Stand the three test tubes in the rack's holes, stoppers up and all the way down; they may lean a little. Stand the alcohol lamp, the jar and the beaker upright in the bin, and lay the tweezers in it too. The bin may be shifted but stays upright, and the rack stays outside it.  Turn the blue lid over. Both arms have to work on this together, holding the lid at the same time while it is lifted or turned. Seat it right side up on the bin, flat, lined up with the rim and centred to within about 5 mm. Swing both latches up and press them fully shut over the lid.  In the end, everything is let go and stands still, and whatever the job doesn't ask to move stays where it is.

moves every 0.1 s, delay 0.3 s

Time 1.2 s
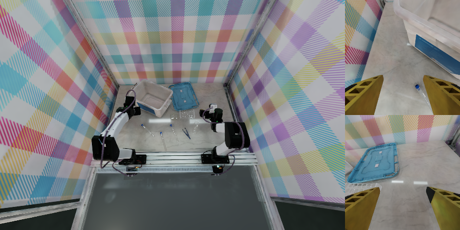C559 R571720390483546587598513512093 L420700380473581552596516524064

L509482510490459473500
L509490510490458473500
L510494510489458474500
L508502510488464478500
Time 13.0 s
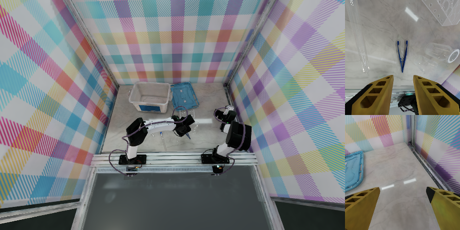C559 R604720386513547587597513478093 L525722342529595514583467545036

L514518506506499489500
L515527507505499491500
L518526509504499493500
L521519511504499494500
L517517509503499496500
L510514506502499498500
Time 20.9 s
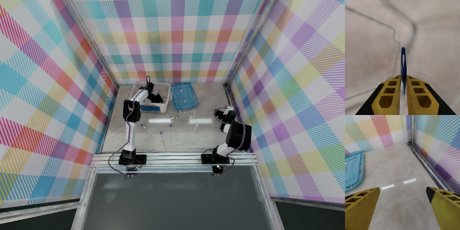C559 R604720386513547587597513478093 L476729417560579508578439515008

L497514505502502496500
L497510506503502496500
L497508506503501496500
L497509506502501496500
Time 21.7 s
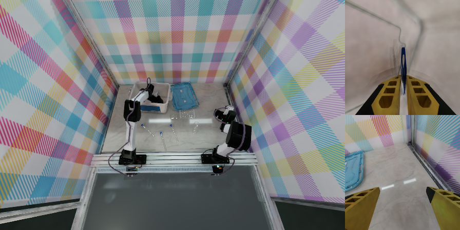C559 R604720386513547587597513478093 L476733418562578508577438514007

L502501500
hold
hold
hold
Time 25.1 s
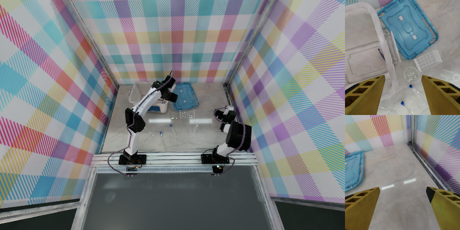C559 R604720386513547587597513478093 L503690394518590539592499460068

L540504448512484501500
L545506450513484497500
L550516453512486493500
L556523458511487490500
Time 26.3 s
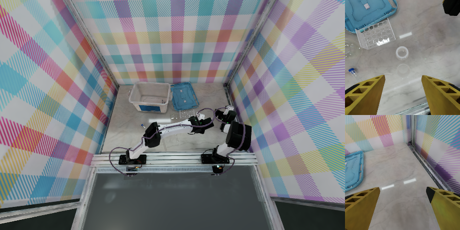C559 R604720386513547587597513478093 L546712348516587547595500468068

L496493513508494499500
L496493513508494499500
L496492512507495499500
L497494509505496499500
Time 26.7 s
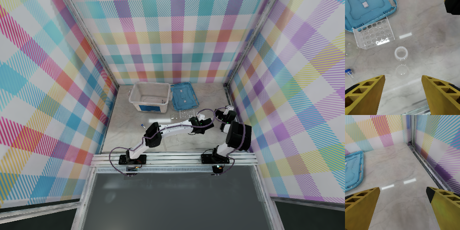C559 R604720386513547587597513478093 L547713349516586548595500469068

L497495506504498500500
L498495504
L499496502
L499496501
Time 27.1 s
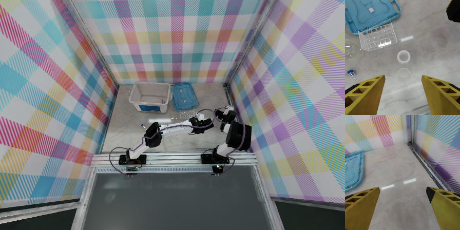C559 R604720386513547587597513478093 L546712351515584553596501472068

L500496500
L500496500
L500496500
L500496500
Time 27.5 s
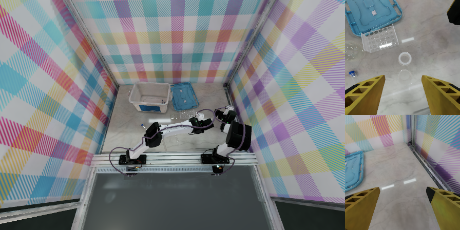C559 R604720386513547587597513478093 L546712352514582555596502473068

L500497500
L500497499
L500497499
L500497499
L500497499
L508505505500501497500
L516512510501502495500
L516524516500502497500
L513538519
L509548518498501503500
L507555515497501505500
L506552509497502505500
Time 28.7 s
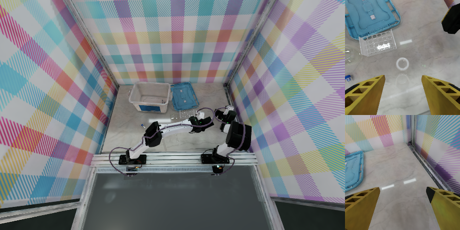C559 R604720386513547587597513478093 L548711356519580557596496474068

L507543506497503504500
L506535504497503503500
L504535504497502503500
L503533502497502503500
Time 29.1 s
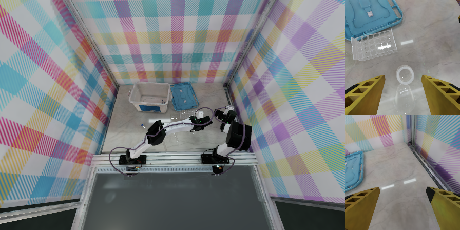C559 R604720386513547587597513478093 L549720361516581557597499475068

L503531500497502503500
L503529497497502504495
L502529496496502504495
L502529496496502504492
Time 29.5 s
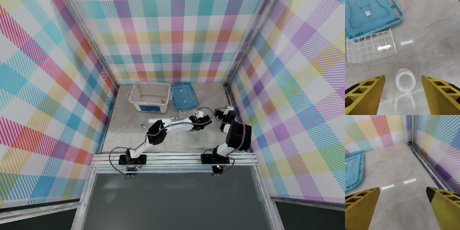C559 R604720386513547587597513478093 L549722363517580557597498475068

L502528496496502504492
L502523497497502503492
L502513498498501502492
L503501499500501500492
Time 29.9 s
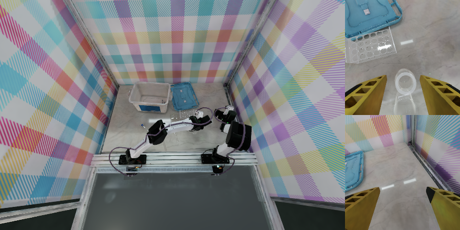C559 R604720386513547587597513478093 L549726363515582556597499474058

L503495501501500499492
L503494501501500499492
L503495501501500499492
L502496501501500499492
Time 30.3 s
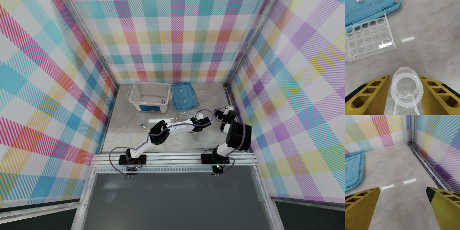C559 R604720386513547587597513478093 L549730362514583554596502473046

L501497500501500499495
L500498500500500499495
L501498500500500499506
L500498500
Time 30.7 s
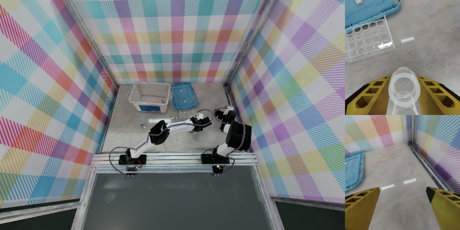C559 R604720386513547587597513478093 L550729362514583554596501473043

L500498500
L500498500
hold
hold
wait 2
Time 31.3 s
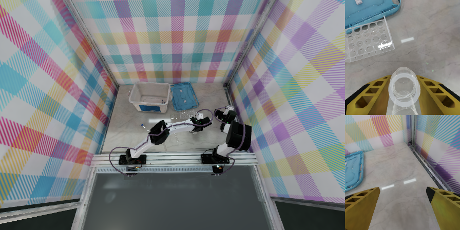C559 R604720386513547587597513478093 L550729363515583554596500473043

hold
hold
L499498500
L500497500
L500497500
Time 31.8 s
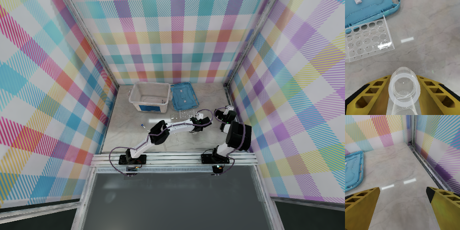C559 R604720386513547587597513478093 L550730362515583554596501473043

L495490500499500502500
L490483500498500505500
L487472504498499505500
L485460510498499503500
L480451520498497500500
L473446526498496500500
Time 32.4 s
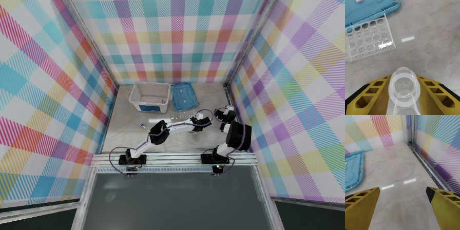C559 R604720386513547587597513478093 L549729362513584553596502473043

L464434535498494498500
L458424540499493495500
L450420541500493494500
L445422540501493494500
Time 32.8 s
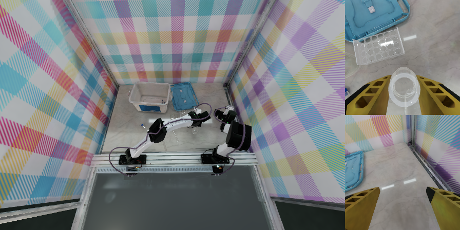C559 R604720386513547587597513478093 L544721369510585551597503476043

L443425538503495495500
L443429536504497495500
L442430534507499496500
L442428534509501495500
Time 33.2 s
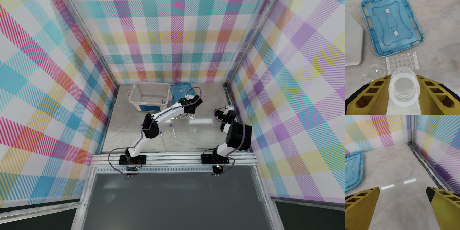C559 R604720386513547587597513478093 L529700385510584553599497487043

L446435526510503497500
L451444520510506500500
L457462514508509503500
L462480513505511506500
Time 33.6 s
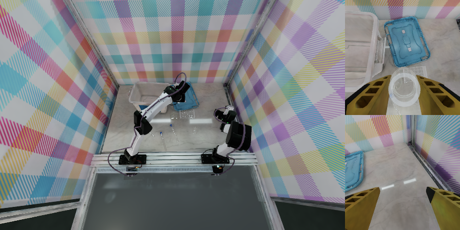C559 R604720386513547587597513478093 L507681400510580559599493492043

L463499517502512508500
L462509521500513509500
L460519528499515507500
L460522534499516504500
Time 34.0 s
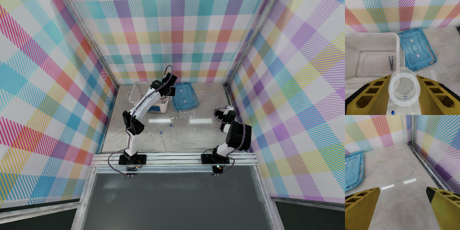C559 R604720386513547587597513478093 L493673404509578561599498487043

L462527543502517500500
L466530550504518497500
L469541554506518495500
L471551558507517494500
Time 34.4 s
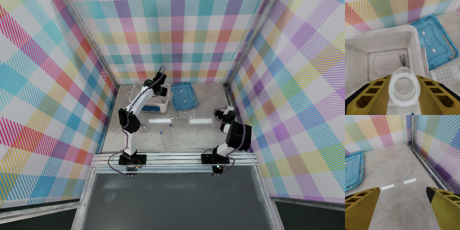C559 R604720386513547587597513478093 L474685414507584554597507477043

L474565551504514494500
L476573543502511495500
L485563529501509496500
L493550521502508496500
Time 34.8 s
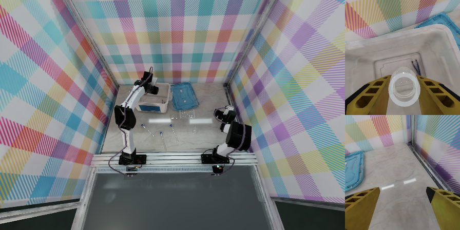C559 R604720386513547587597513478093 L458699428515582555595504468043

L502537512502507496500
L505534506501505496500
L506526505500504497500
L506520505500503497500
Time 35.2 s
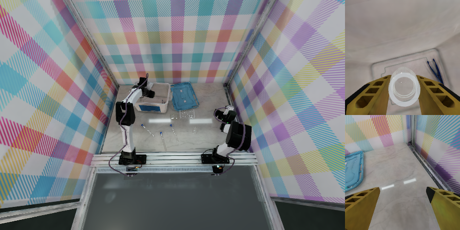C559 R604720386513547587597513478093 L450716433518583552593503464043

L505513507500503497500
L505512506500502497500
L505512505500502497500
L505512505500502497500
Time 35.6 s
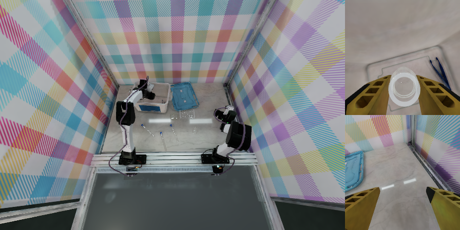C559 R604720386513547587597513478093 L451720432519583552593502463043

L504511504
L502508502
L501503501
hold
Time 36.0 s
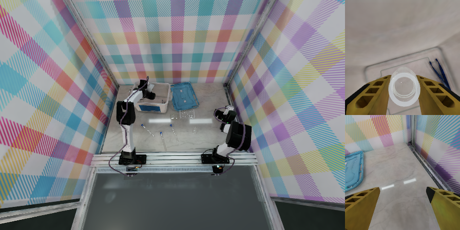C559 R604720386513547587597513478093 L452722433521583552592500462043

hold
hold
hold
hold
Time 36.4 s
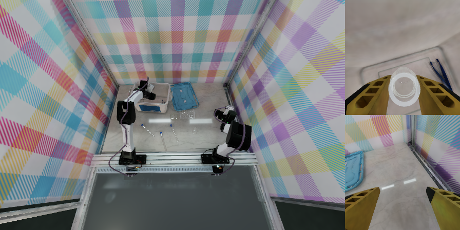C559 R604720386513547587597513478093 L452723434522583552592499461043

L500505501
L500511503501500500500
L500515502
L500518501
L500519499498500501500
L500517498
L500511498
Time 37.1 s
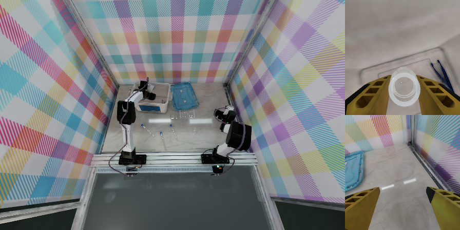C559 R604720386513547587597513478093 L452725434522582553592500461043

L500508499
L500504500500500500514
L500503501500500500514
L500504500499500500510
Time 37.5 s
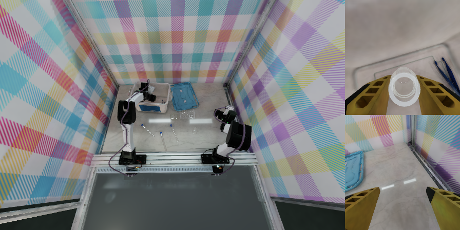C559 R604720386513547587597513478093 L452729433522583552592499461043

L500505498
L500505498
L500505498
L500504498
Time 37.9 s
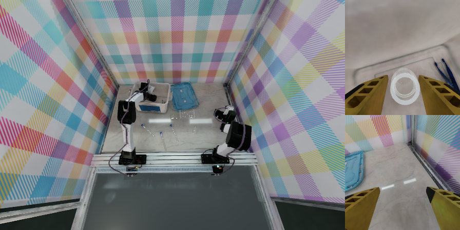C559 R604720386513547587597513478093 L452728434522582553592500461056

L500503498
hold
hold
hold
L498491492497500501500
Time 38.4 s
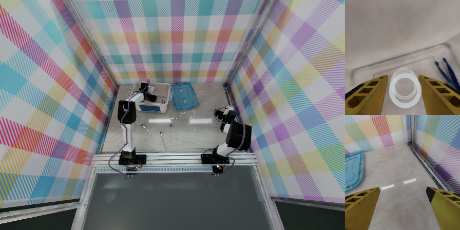C559 R604720386513547587597513478093 L452729434522582552592500461056

L497483486495500501500
L496470487496500501500
L496455492
L499444494503500501500
L501438493505501502500
L510424486507503503500
